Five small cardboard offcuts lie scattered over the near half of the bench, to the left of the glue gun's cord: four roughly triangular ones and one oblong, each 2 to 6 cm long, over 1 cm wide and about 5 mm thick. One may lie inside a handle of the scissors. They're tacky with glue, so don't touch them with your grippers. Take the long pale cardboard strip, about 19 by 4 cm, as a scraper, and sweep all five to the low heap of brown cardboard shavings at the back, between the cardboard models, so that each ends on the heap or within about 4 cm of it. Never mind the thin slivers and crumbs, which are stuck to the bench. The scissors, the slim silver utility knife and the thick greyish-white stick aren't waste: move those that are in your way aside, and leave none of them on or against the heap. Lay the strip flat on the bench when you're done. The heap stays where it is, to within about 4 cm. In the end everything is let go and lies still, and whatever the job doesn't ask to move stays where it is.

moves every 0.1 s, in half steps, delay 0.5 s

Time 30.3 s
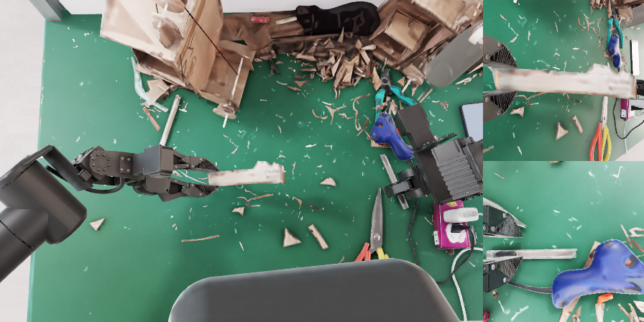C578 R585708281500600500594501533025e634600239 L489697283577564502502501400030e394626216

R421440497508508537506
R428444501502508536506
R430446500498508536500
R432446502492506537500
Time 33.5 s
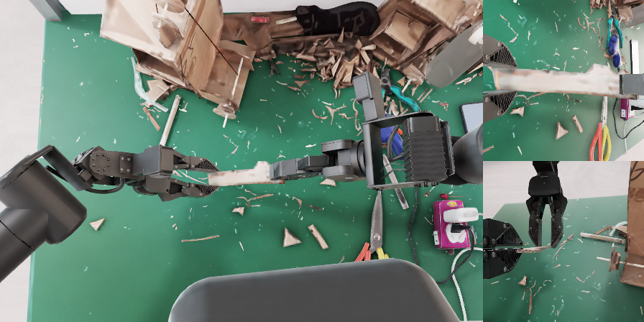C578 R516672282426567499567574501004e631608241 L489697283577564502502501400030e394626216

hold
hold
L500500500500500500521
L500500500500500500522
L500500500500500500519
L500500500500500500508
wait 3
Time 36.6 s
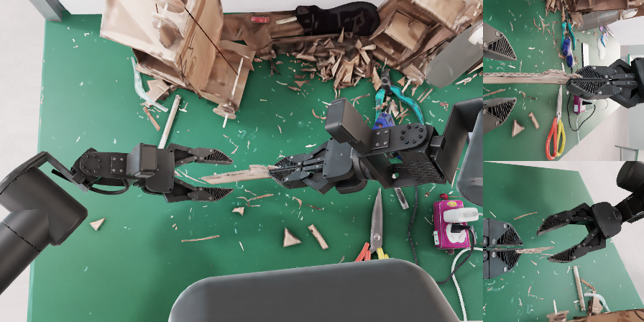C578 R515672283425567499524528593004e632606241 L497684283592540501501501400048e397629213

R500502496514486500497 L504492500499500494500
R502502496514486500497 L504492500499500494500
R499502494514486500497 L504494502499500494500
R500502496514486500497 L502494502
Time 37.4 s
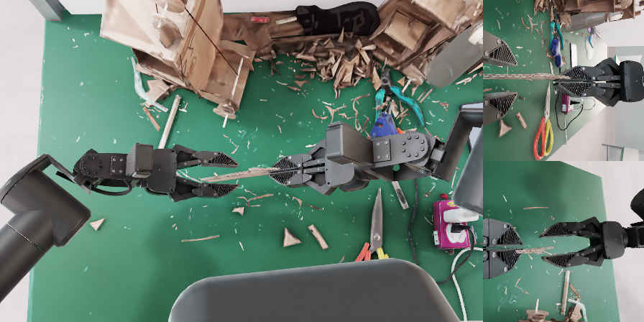C578 R515672283425566500504505600004e633604239 L500681282595532501501500400035e398631212

hold
hold
hold
hold
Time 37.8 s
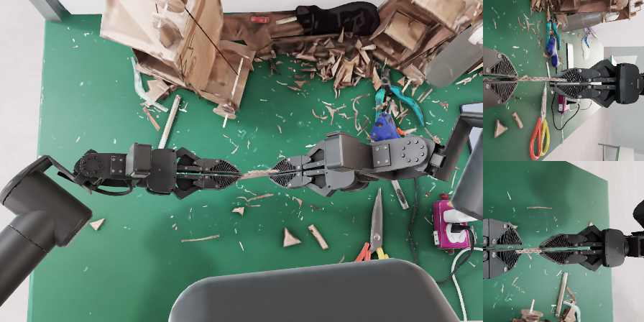C578 R515672283425567499499500600004e633604239 L500680282595530501501500400006e399631212

hold
hold
hold
R500500502500500500527 L500500500500498500509
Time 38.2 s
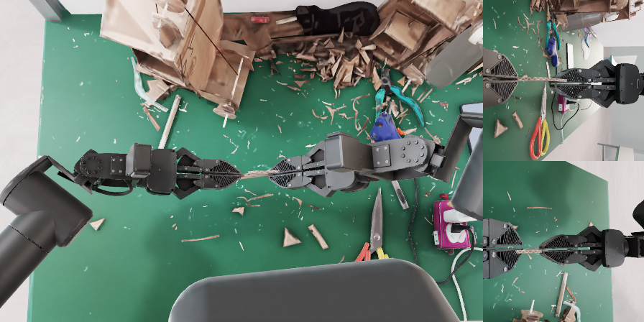C578 R515672282425567499499500600004e633604239 L500680282595530501501500400006e399632212

R500500502500500500527
R500500500500500500522
R500498498500500500508
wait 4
R506492499500500502506 L490506499500502504500
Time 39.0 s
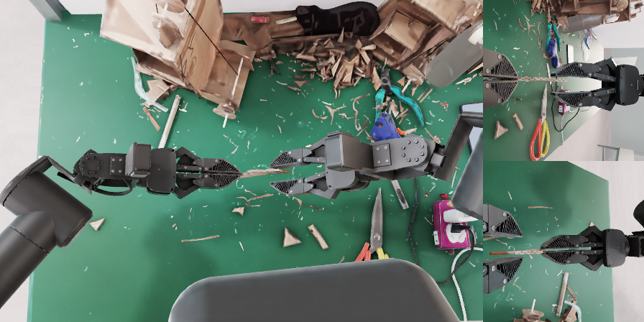C578 R516673283426567499499500600028e633604239 L500680283595530502502500400006e399632211

R512488501500500500506 L479512496501504506500
R518486502500500500505 L473516497501506506500
R516484500 L474516501501506506500
R518484502 L474516501501504506500
R518484500 L474514499501504506500
R516484502 L476514499501504506500
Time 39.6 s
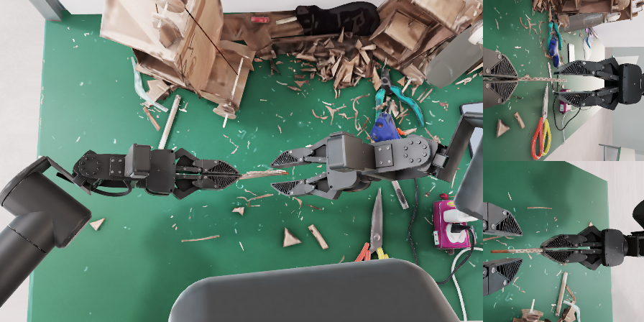C578 R516672282425567499499500600032e634603238 L499681282595532501501500400006e399631211

R518484502 L475510497501508506500
R523484503 L475506495503512506500
R527484503500502498500 L473504495503512508500
R527484503 L475504493501512508500
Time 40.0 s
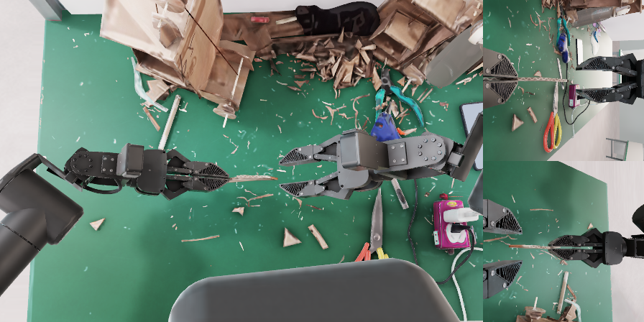C578 R520669282425566499499500600035e636599236 L494684281593535497497500400006e398630212

R527484503 L475502493501514508500
R519490504 L483502496503508506500
R521494506500502498505 L482502498503508506500
R525494505500504498505 L479502492501512506500
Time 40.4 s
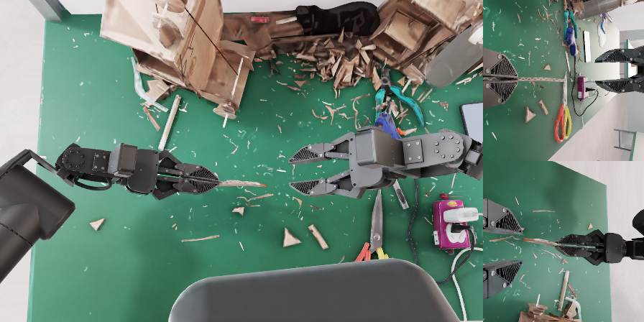C578 R524665283425567499499500600035e638594233 L488686280591540491490500401006e396628214

R531496506 L475502495503514508500
R531496504500504498500 L475504495503514508500
R533500504500506498500 L475504493503512508500
R522500501 L483502496502508504500
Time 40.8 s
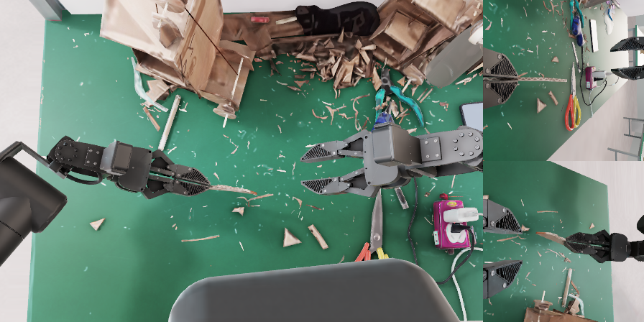C578 R528663283426567500500500600035e639590231 L485687278588544485483500401006e395627216

R522502501 L481502496502508504500
R526502501498504498500 L479504492503512506500
R532504502498506496500 L475504493503514508500
R531502502500506498500 L475502493503512508500
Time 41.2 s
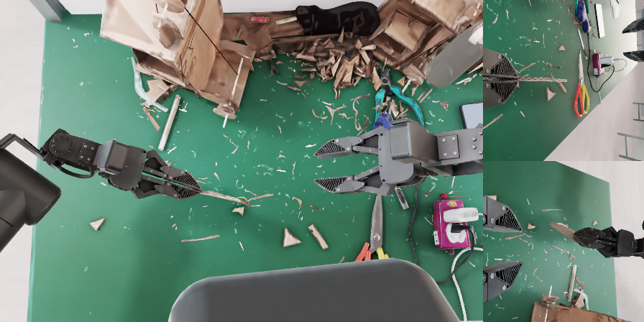C578 R534662284427568502502500600039e640585228 L480688276584549477474500403006e394626218

R531502502500504498500 L475502495503512508500
R524504501 L481502496503510506500e504504502
R522504501498504498500 L483502496502510504500e504506502
R526504501 L481502494504510503500
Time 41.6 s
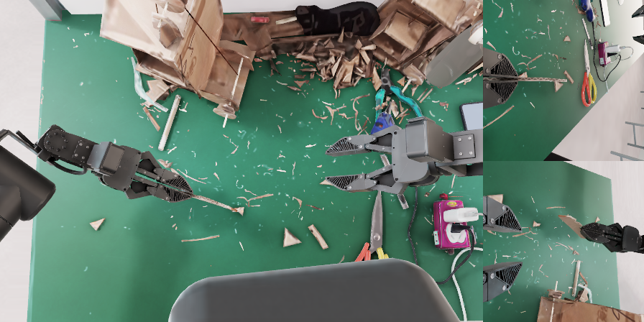C578 R538662285427568504505500600039e641581225 L476688274580552472467500406006e394625219

R531504502498506498500 L475504495505512505500
R532504502498506496500 L473504493503514506500
R532502500500506498500 L475504493503514506500
R522502499 L483502496502508504500
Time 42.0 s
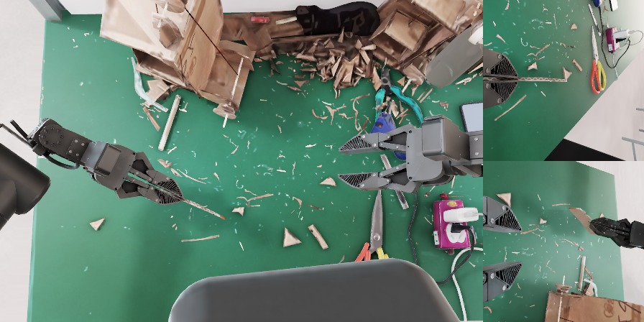C578 R544661286428569506507499600039e641577223 L471689273575557466459500409006e393624220

R524506499498504498500 L483502496504510503500
R526504501 L477504493505512505500
R532502502498504496500 L473504493505514505500
R532504502498506496500e498474496 L473504493503514506500
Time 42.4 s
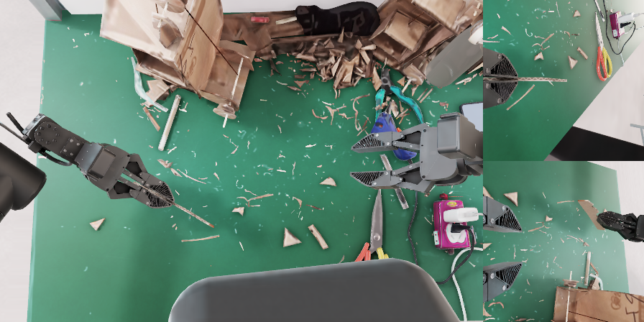C578 R549661287429570508511499599039e641574220 L467690271570560461451500413006e393624221

R531502502500506498500e498474496 L475504495503514506500
R522504501 L483504496502510504500e491486513
R522504501498504498500 L483504496504510502500e491484513
R526502501 L475504493504512503500
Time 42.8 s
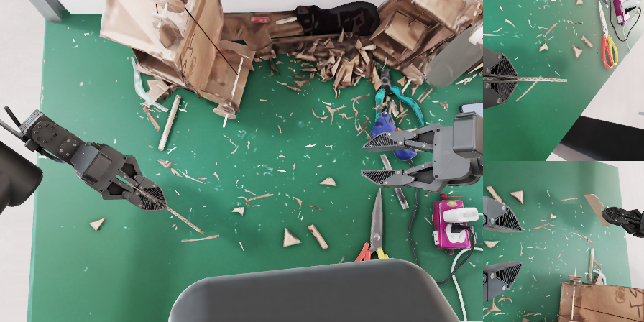C578 R554661287430571510513500599039e641571219 L463690269565563457445500417006e393623223

R532502502498504498500 L473504493505514505500
R532504502500506496500 L473504493505514505500
R532504502500506496500 L473504493504514503500
R522502501 L481502496502510502500e494484515
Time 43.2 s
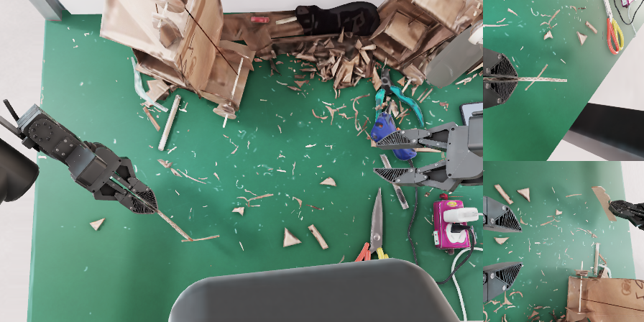C578 R559661288431572512516499599039e641567217 L459691268559566453438500422006e393622225

R522502501 L481504496502510502500e492482517
R526502501498504500500 L475504495502512504500
R532502502498506498500 L473504493505514505500
R532502502498506498500 L473504493504514503500
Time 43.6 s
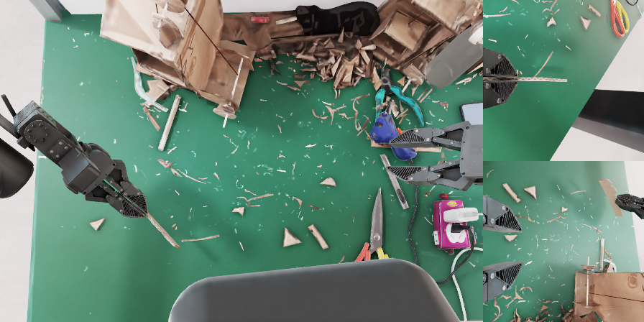C578 R565661289433573514519499598039e640565216 L453692266552569450430501428006e392620226

R531502502500504498500 L473504493504514503500
R522502501 L481504496502510502500e496486515
R522502501498504498500 L483502496502510502500e496484517
R527502503 L473504495504514503500
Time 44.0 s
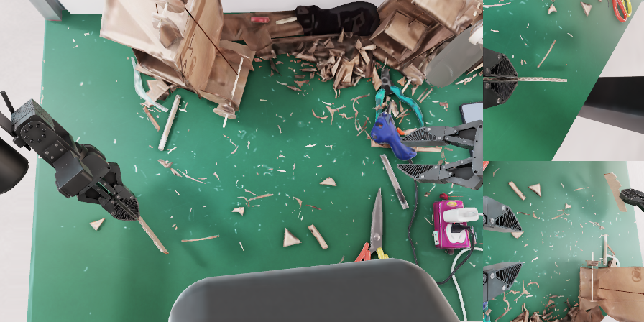C578 R570661290433573515522500598039e640563215 L449693264547571447425500434006e391618228

R531500502500504498500 L471504493504516503500
R533500504500506496500e496482500 L473504493502514502500
R533500504500506496500 L475504495504514502500
R522502501 L485504496502510502500e496484515
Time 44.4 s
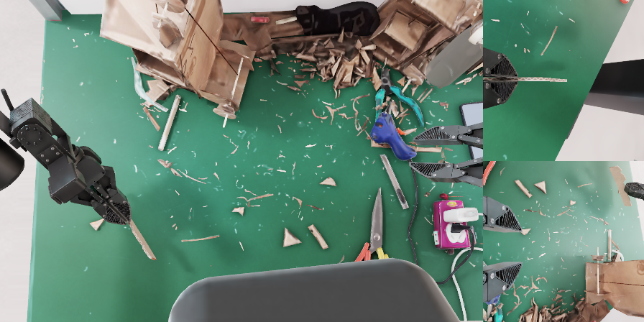C578 R575661291435574517524500597039e640561214 L445694263541573445419500441006e391617230

R522502501498504500500 L483504496502510502500e496482517
R526502501498504500500 L473504495504514502500
R532504502498504498500 L471504495504514502500
R530502500498504498500 L473504493502514502500
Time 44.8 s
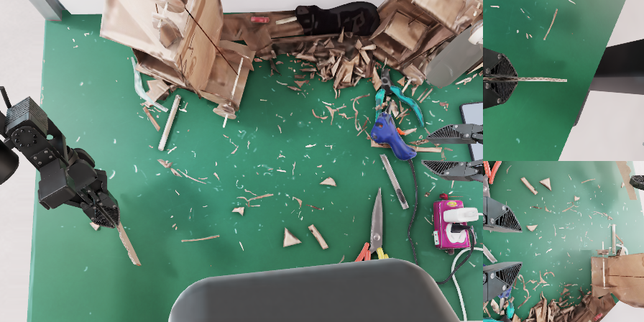C578 R580661292436575519528500596039e639559213 L439695261534575443414500449006e390616231

R531502502500506498500 L475504493502514502500
R522502501 L483504496502510502500e498486514
R512502499 L481504496504512502500e496482517
L471504495504516502500
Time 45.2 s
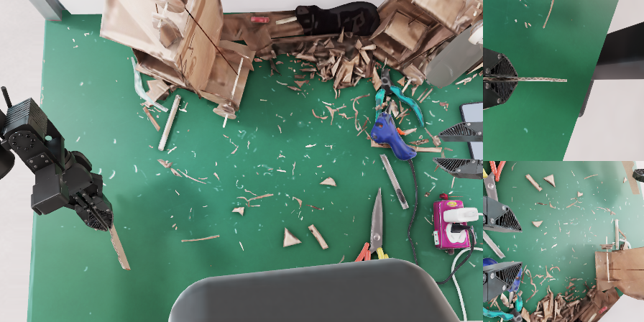C578 R585661292437575520530500595039e639558213 L435695259528576442410501457006e390614233

L471504493504516502500
L471506493504516502500
L475504495504514502500
L473504495502514502500e500488514
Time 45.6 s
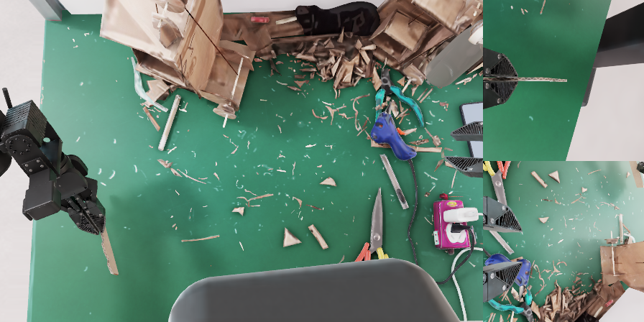C578 R590661293439576522533500595039e638557212 L431696258522578441406500465006e390613235

L473504493504516500500e498486514
L467504494504518502500
L469504494504516502500
L473504495504514502500
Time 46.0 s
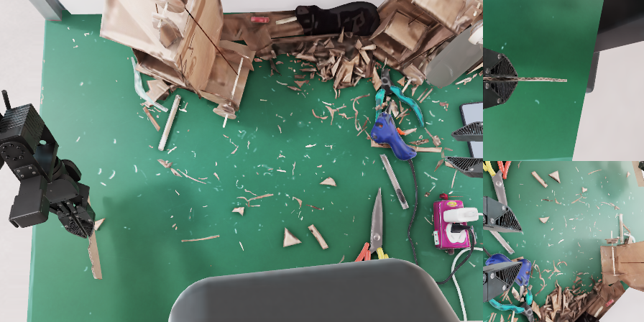C578 R590661293439576522533500595039e638557212 L425697256515579441403500475006e389612236

L479506496502512500500
L481510496502510500500
L485512496502510500500e501492510
L487510495502508500500e499490510
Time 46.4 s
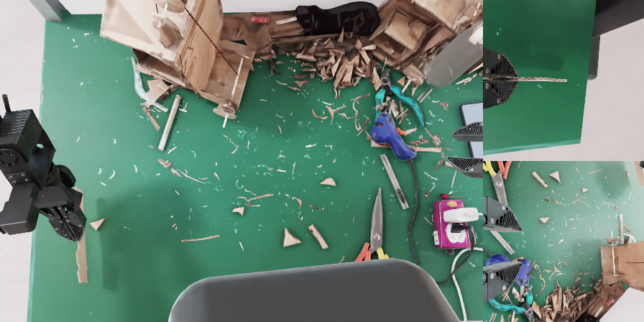C578 R590661293439576521533500595039e638557212 L419699254507581442401500488006e389610237

L484506500502508500500
L484506498502508500500
L488506499502506500500
L494506499502506500500
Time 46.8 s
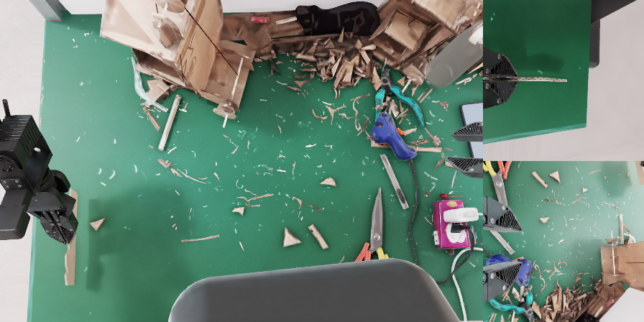C578 R590661293439576521533500595039e638557212 L415700253503582443400500495006e389610238

L496506498
L502506500
L502508502
L502510502
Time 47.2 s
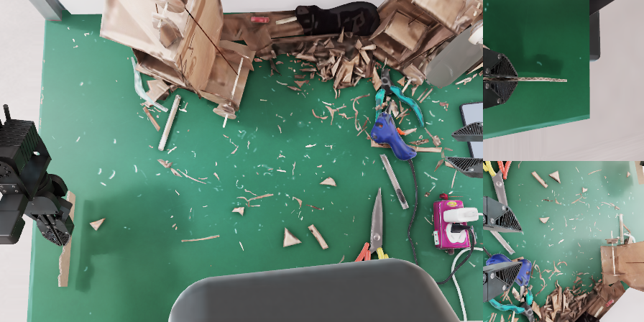C578 R590661293439576521533500595039e638557212 L412702252500583444400500501006e389609239

L502510500
L502510500
L502510500e503496512
L502510502e503496512
